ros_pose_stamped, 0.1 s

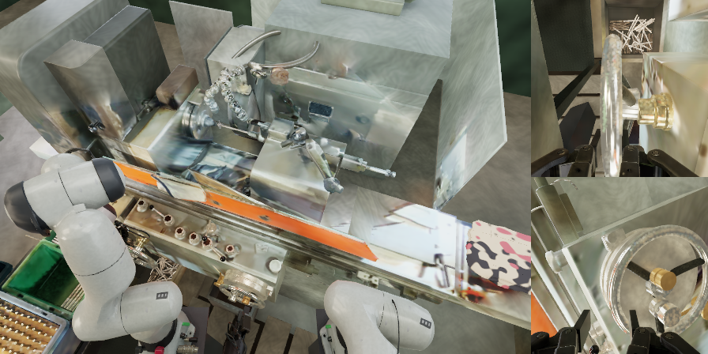R 69 54 -17, 95 -14 -29, -20 45 -87, 44. L 310 560 -11, -4 -19 -98, 94 -34 3, 23. Camera -146 -50 1169, 57 2 -82, 2 -100 -2
right_pose: {position: {x: 0.0686, y: 0.0540, z: -0.0173}, orientation: {x: -0.384, y: 0.706, z: -0.357, w: 0.477}}
right_gripper: {position: 0.0436}
left_pose: {position: {x: 0.3104, y: 0.5604, z: -0.0113}, orientation: {x: 0.817, y: 0.569, z: -0.070, w: 0.065}}
left_gripper: {position: 0.0233}

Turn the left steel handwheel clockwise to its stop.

right_pose: {position: {x: 0.0686, y: 0.0539, z: -0.0173}, orientation: {x: -0.384, y: 0.706, z: -0.357, w: 0.477}}
right_gripper: {position: 0.0439}
left_pose: {position: {x: 0.2998, y: 0.5313, z: -0.0065}, orientation: {x: 0.816, y: 0.572, z: -0.059, w: 0.057}}
left_gripper: {position: 0.0132}
